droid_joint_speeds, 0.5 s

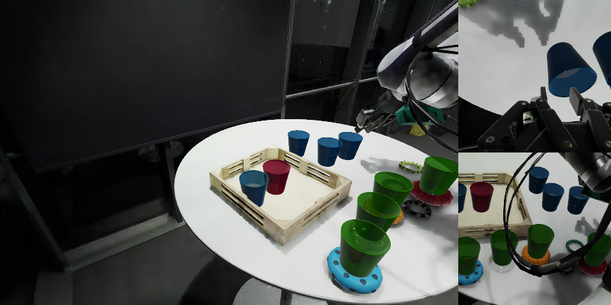R joints -10 32 -2 -115 42 175 -33, 686 -193 113, 51 -5 -86, 29 95 12, 37. Camera 286 563 448, 76 -42 -49, -51 -86 -4

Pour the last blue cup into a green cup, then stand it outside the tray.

[-0.10, -0.17, 0.24, -0.09, -0.01, -0.18, -0.34, 0.69]
